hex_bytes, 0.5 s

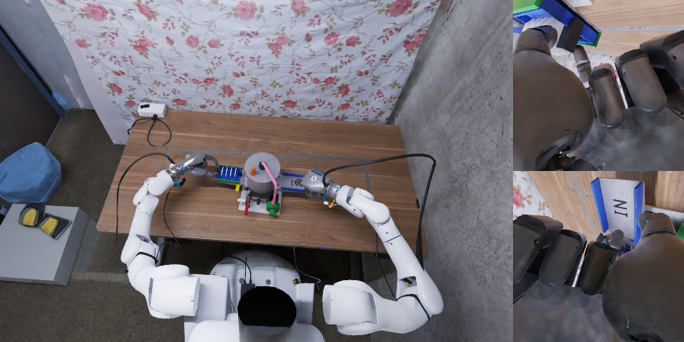R 230 1094 567, 8 93 35, 57 24 -78, 25, tips -58 -146 228, -56 -179 230, -21 -142 134, -1 -145 130, 17 -145 120. L -149 1141 679, 70 71 -9, 15 -2 99, 23, tips -75 151 215, -74 182 215, -35 150 115, -15 151 116, 7 157 113. Camera 1264, 2 86 51, 100 -2 0

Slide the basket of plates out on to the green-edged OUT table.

800800800800800800B4E8008008008008008008008008008008008008008008007E37D3686806809802BB6800800800800800800800800800800800800800800800
